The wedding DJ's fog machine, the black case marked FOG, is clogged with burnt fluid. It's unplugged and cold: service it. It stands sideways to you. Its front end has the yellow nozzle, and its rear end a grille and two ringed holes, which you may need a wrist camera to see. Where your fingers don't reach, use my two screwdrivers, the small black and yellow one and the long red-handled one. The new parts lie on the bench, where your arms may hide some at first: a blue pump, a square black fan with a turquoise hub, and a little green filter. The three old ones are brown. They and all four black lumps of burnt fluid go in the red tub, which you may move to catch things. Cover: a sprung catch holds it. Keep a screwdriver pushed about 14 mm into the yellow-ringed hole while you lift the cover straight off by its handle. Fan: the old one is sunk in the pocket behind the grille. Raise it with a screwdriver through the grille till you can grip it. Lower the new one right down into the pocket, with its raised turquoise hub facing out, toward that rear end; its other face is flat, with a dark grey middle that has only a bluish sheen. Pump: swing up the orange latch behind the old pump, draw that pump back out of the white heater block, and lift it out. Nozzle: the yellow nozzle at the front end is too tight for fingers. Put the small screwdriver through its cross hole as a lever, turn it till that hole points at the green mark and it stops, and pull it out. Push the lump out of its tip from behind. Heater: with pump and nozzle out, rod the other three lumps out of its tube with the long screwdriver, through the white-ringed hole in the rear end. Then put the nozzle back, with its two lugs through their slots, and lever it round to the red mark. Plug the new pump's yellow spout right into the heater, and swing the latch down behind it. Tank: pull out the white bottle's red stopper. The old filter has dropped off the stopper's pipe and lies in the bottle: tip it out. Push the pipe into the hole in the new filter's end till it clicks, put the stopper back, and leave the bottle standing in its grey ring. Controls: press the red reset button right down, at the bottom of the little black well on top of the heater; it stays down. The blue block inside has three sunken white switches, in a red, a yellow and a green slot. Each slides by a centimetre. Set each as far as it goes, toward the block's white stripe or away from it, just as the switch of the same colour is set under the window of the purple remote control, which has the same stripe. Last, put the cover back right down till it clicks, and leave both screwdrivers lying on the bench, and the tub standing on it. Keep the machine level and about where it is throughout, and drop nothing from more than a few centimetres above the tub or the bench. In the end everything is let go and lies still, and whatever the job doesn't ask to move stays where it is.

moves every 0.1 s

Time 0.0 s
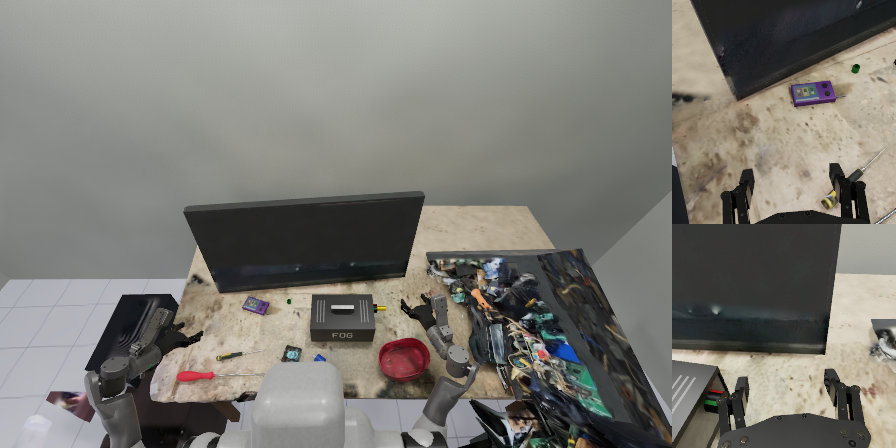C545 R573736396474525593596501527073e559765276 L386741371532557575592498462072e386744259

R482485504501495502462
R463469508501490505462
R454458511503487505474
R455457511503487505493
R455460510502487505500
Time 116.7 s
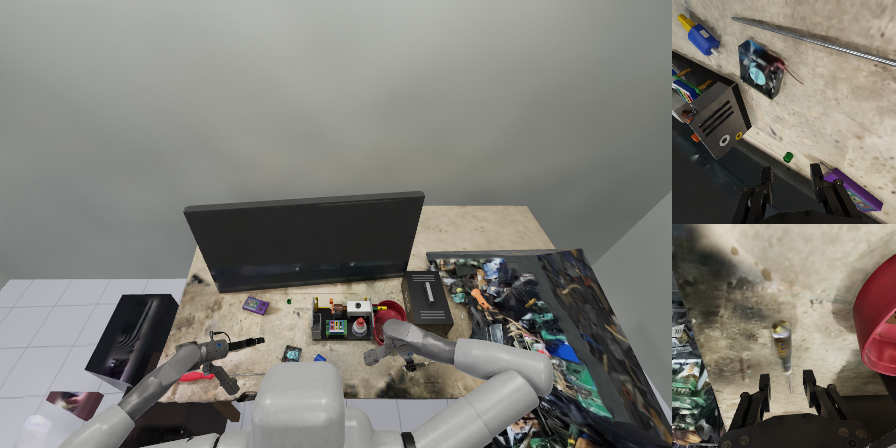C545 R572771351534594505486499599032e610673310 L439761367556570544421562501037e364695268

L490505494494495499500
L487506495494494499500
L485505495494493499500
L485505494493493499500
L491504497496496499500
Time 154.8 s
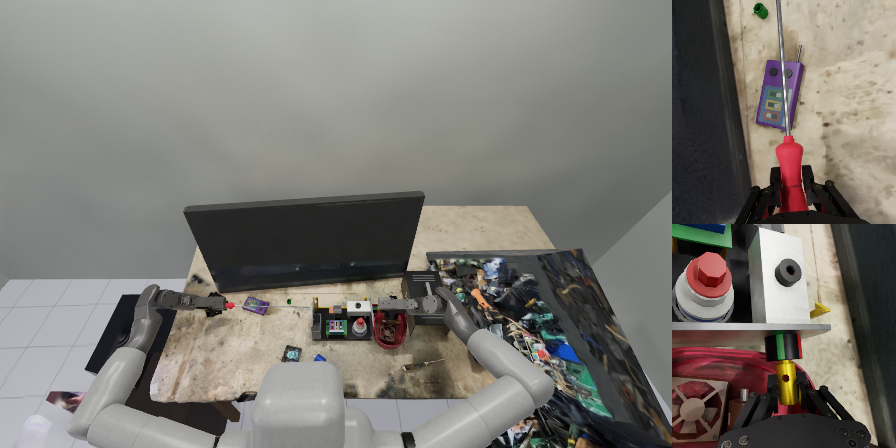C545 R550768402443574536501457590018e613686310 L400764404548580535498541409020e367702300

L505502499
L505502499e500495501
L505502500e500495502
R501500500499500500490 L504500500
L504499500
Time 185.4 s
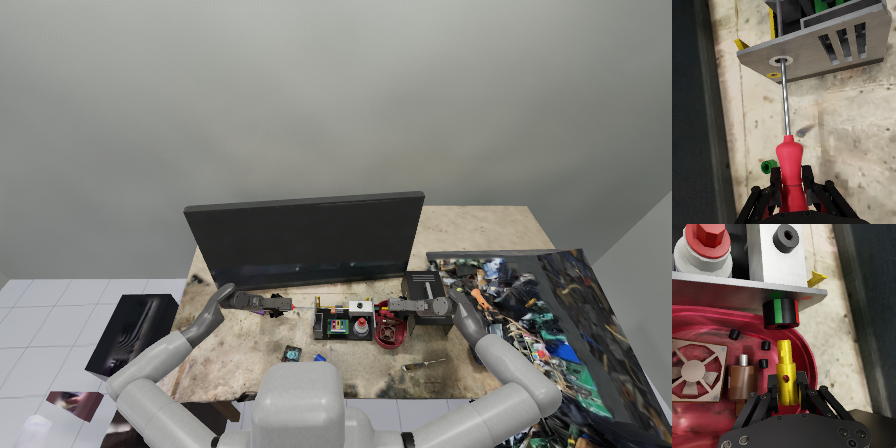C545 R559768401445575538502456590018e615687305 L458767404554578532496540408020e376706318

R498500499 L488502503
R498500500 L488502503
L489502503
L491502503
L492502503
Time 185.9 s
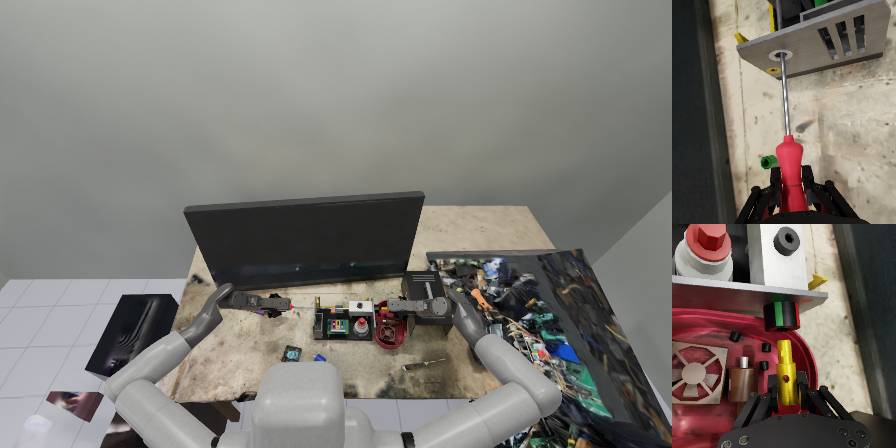C545 R559768401445575538502456590018e615687305 L457767404554578532496540408020e376706317

L492502503
L492502503
L494502502
L496502501
L498501500
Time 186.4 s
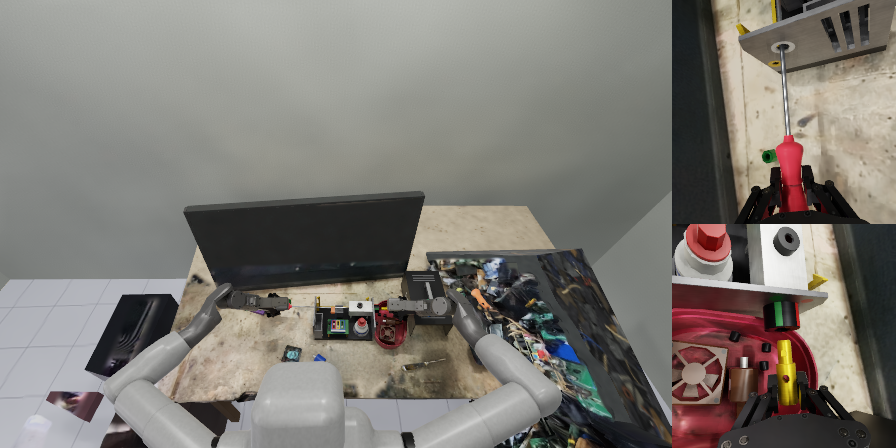C545 R559768401445575538502456590018e615687305 L455767405553578533497540409020e375706317

hold
hold
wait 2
R497501500
R494501500
R495501499
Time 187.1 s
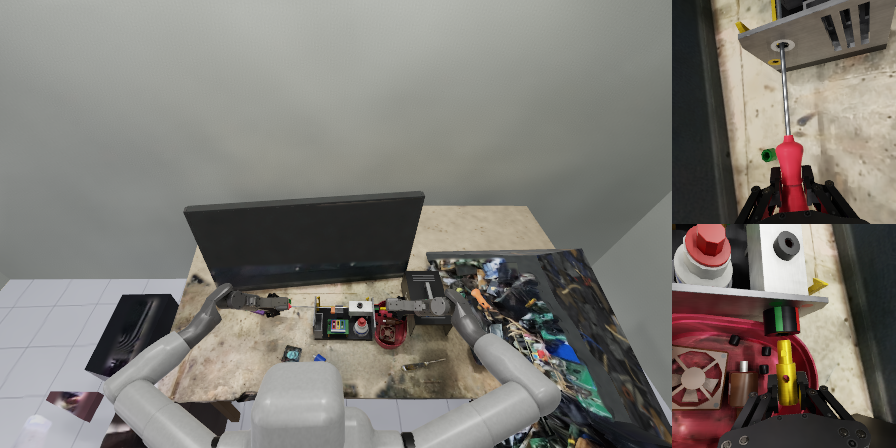C545 R558768402446575538502456590018e615687306 L455767405552579533497540409020e375706316

R495501500
R495501500
R493500499
R494500499
R496500500
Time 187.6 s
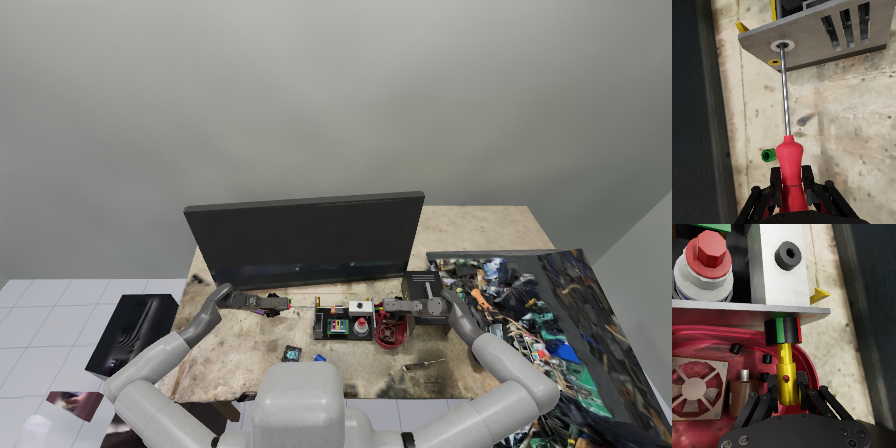C545 R555768402446575538503456590018e614686306 L455767405552579533497540409020e375706316

R498500500
hold
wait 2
R497500500
R495500500
R494500500
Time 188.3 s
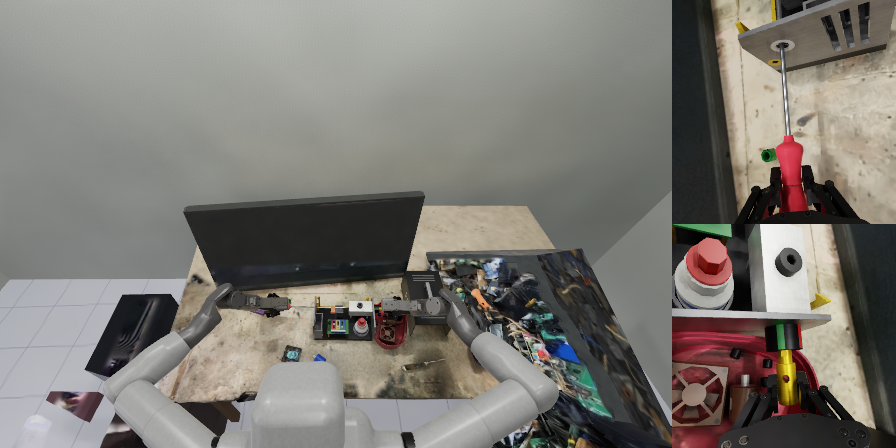C545 R553768402445575538502456590018e614686307 L455767405552579533497540409020e375706316

R495500500
R497500500
hold
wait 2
R498500500
R496500500
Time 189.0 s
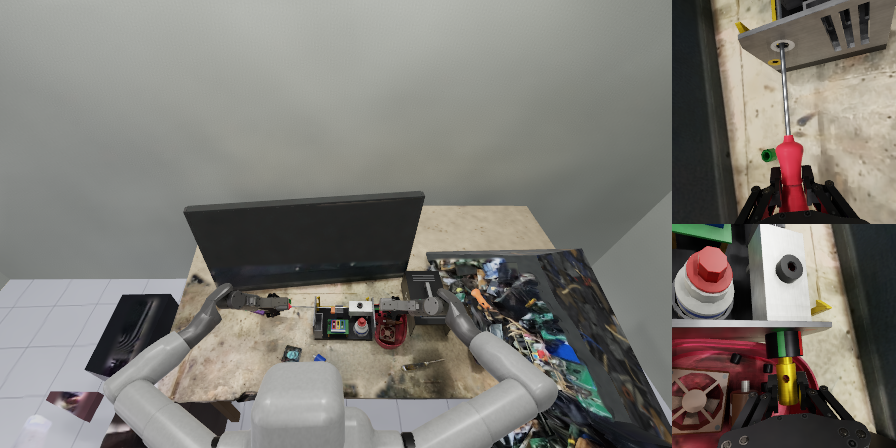C545 R552768402446575538502456590018e614686308 L455767405552579533497540409020e375706316

R495500500
R494500500
R495500500
R495500500
R495500499
R495500499
R495500500
R495500500
R495500499
R495500499
R495500500
R495500500
R495500499
R495500499
R495500500
R496500500
R498500499
R498500500503499500490
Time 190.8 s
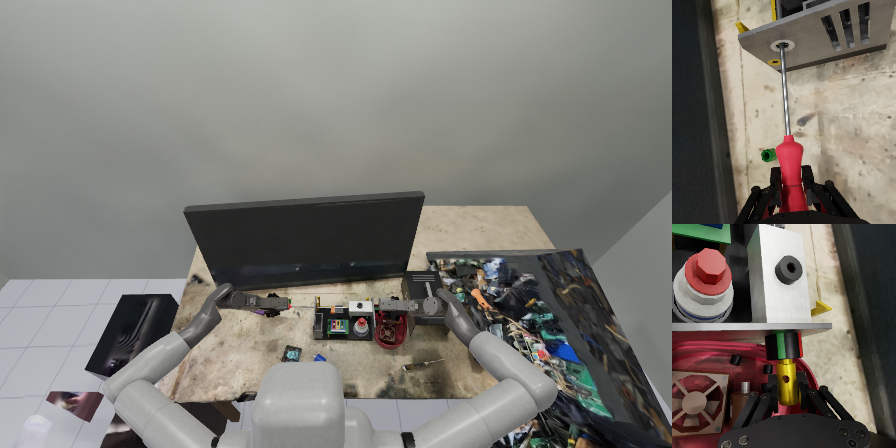C545 R552768402446575538503456590018e614686307 L455767405552579533497540409020e375706316

R497500500506499499490
R497500500507500500490
R497500500507500500490
R497499500500500500490
R497499499492499501490
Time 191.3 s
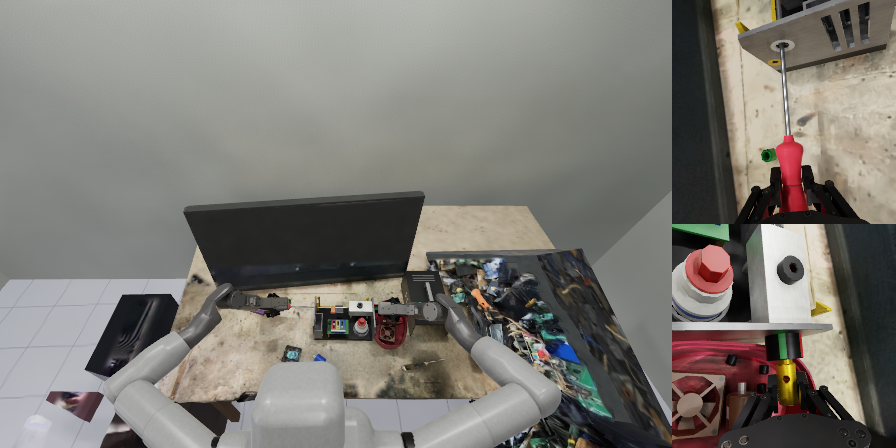C545 R552768402447573542503452587018e615687306 L455767405552579533497540409020e375706316

R497500498489499501490
R497500498489499500490
R497500499491499500490
R497501500493499501490
R497500500501499501490
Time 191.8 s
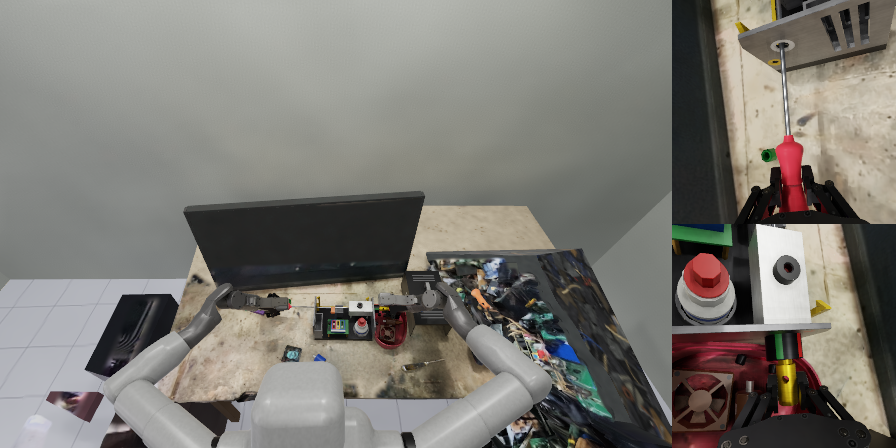C545 R552768402446578531503465594018e612685311 L455767405552579533497540409020e375706316

R497499500509499500490
R497499500508500500490
R496500499504500500490
R496500499
R496500499
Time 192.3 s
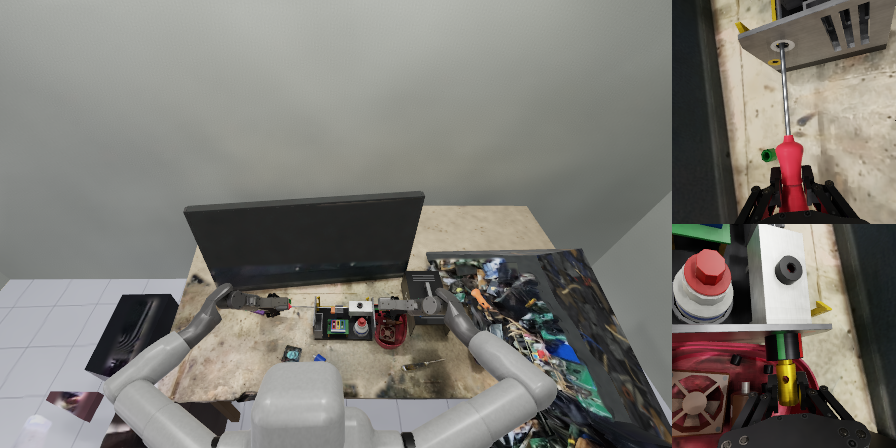C545 R552768402447576538503457590018e614686308 L455767405552579533497540409020e375706316

R496500499
R496500499
R496500499
R496500499
R496500499
R496500499
R496500499
R496500499
R496500499
R496500499
R496500499
R497500499
R498500499
R497500500505499500490
R497499500510499500490
R497499500511499500490
R497499501511499500490
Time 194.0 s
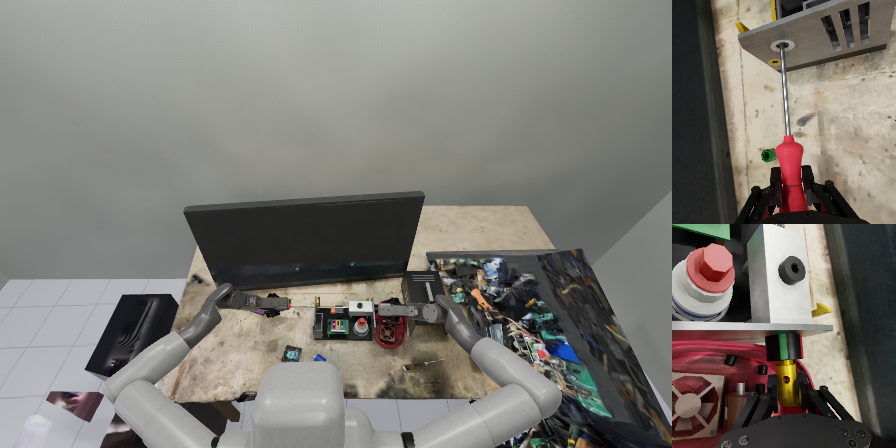C545 R552768402447571546502446584018e615687305 L455767405552579533497540409020e375706316

R497499499499499501490
R497499498487500501490
R498499498483499500490
R498500498484499501490
R498501499487499501490
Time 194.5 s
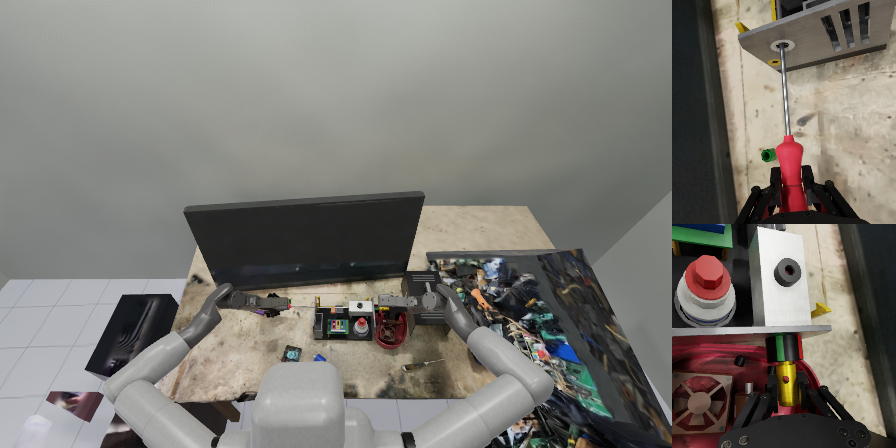C545 R551768401446578531503465594018e613685310 L455767405552579533497540409020e375706316

R498502500490499500490
R499501500502499499490
R499500501514500499490
R499499500512500500490
R498500499506500501490
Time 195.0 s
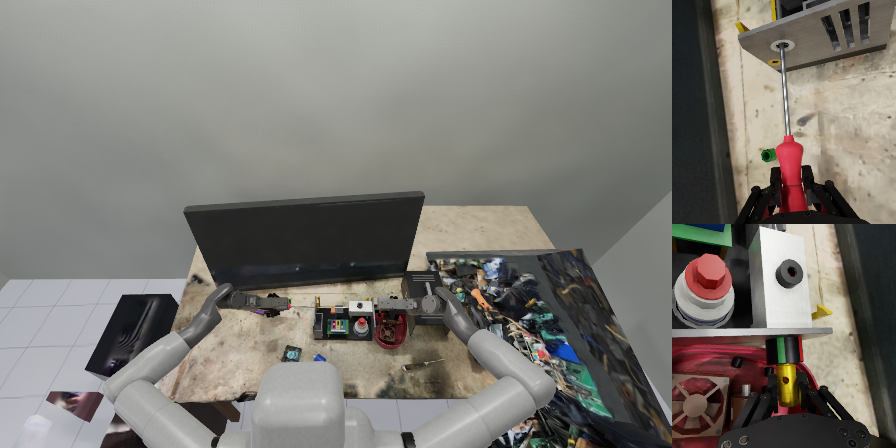C545 R551768402446576537502458591018e613686309 L455767405552579533497540409020e375706316

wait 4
R498500499
R497500499
R497500499
R498500499
R498500499
R498500499
R498500499
R498500499
R498500499
R498500499
R498500499
R498500499
R498500499
R498500499
R498500499
R498500499 L502500500
R498500499 L504501500
R498500499 L506500500
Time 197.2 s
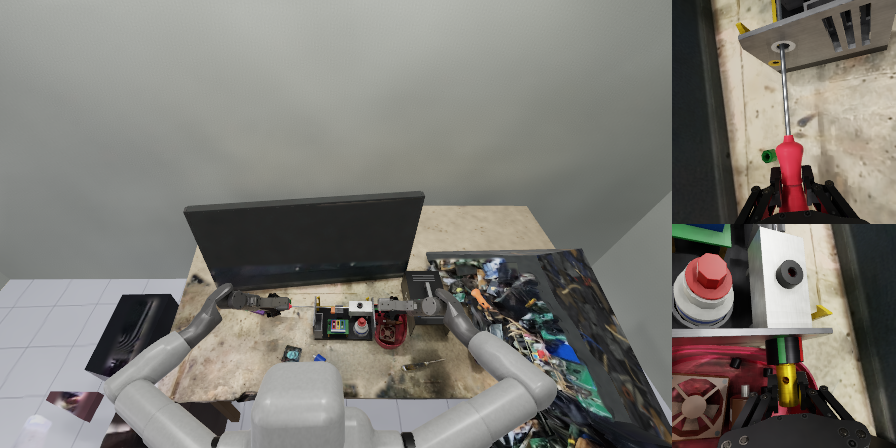C545 R551768402446575538503456590018e614686308 L455767405552579533497540408020e376706317

R498500499 L506500499
R498500499 L505500499
R498500499 L505500500
R498500499 L505500500
R498500499 L506500499
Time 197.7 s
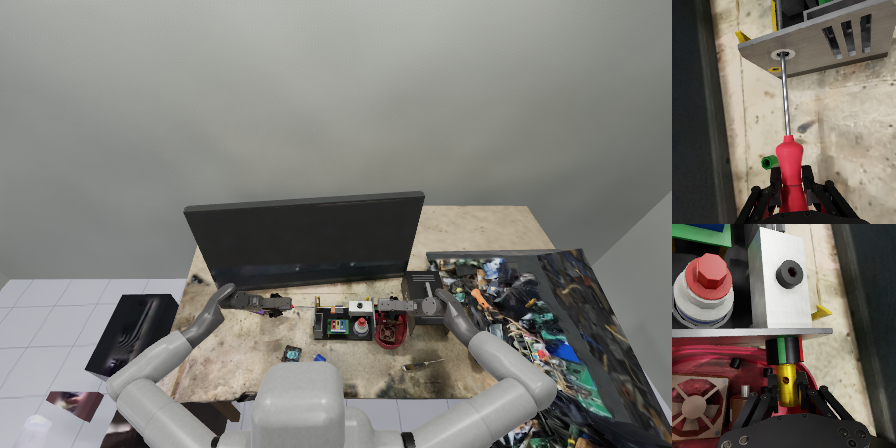C545 R551768402446575538503456590018e614686308 L457767405552579533497540408020e376706318

R498500500 L504500499
R498500500 L505500499
R498500499 L505501500
R498500499 L506500500
R498500499 L505500499
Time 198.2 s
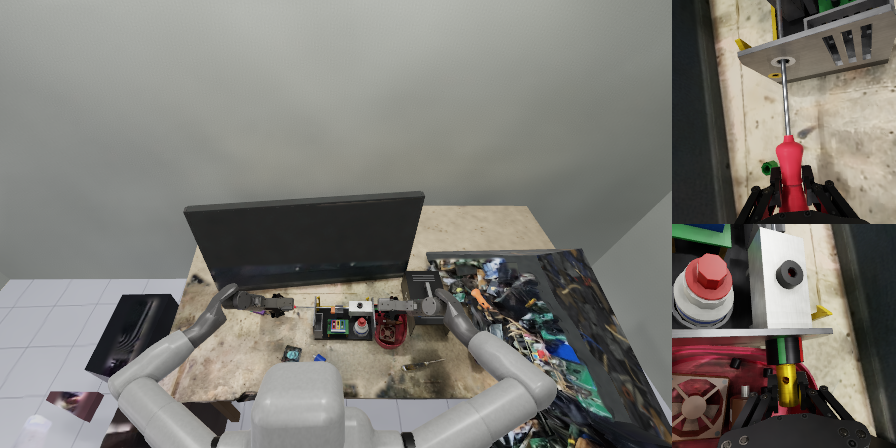C545 R551768402446575538503456590018e614686308 L459768404552579533497540409020e377707318

L504500499
L503500500
L502500500
hold
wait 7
L505500500
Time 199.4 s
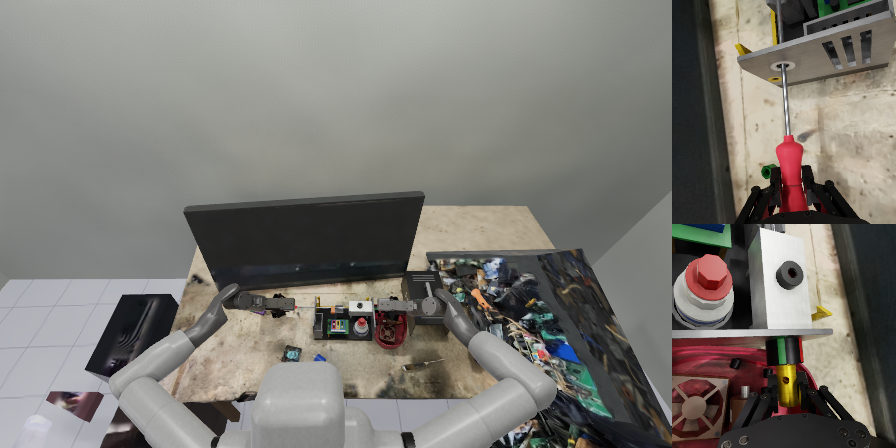C545 R551768402446575538503456590018e614686308 L460768404552579533497540408020e377707319

L509500500
L512500499
L512500499
L508500499
L507500499
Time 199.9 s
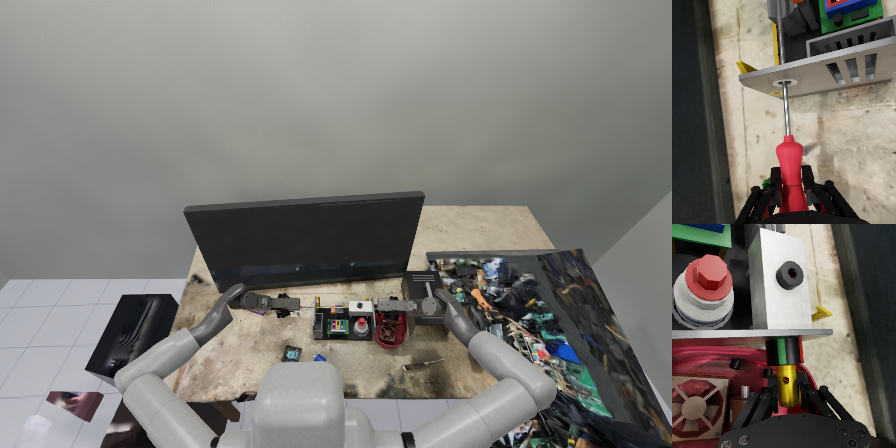C545 R551768402446575538502456590018e614686308 L465768404552579533497540408020e379707321

L508500499
L509500499
L508500499
L507500499
L506500499
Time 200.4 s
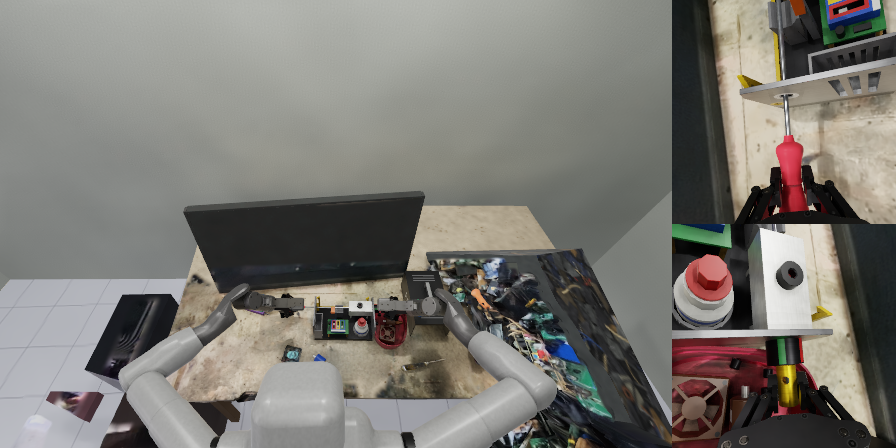C545 R551768402446575538503456590018e614686308 L468768404552579533498540409020e380708323

L506500499
L505500499
L505500499
L506500499
L506500498
